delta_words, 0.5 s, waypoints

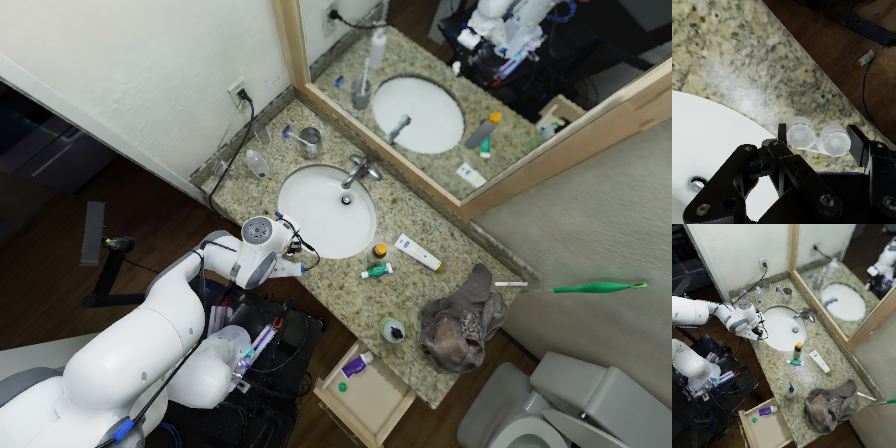R -182 946 124, 0 100 0, -100 0 -6, 59. Camera 1001, 0 97 23, 100 0 0

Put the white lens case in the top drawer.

R right 122 down 7 near 149 cw 14 close 40
